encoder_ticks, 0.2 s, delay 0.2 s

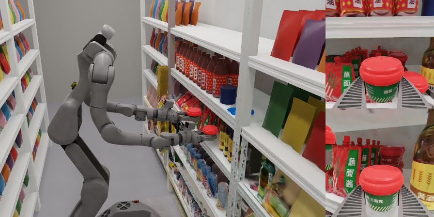R joints -59 -1 -18 -84 -4 7 11, 609 43 64, 86 48 -16, 49 -87 0, 83. L joints 81 9 25 -120 1 6 33, 523 141 145, 98 12 -16, 12 -99 0, 82. Base. Camera 153 -1653 864, 9 93 -34, 100 -10 0
1376,2033,1846,1095,2008,2122,2169,83,2971,2149,2327,687,2054,2112,2422,82,0,0,2048

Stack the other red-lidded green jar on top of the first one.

1334,2014,1856,1043,2011,2116,2178,60,2971,2149,2327,687,2054,2112,2422,60,0,0,2048
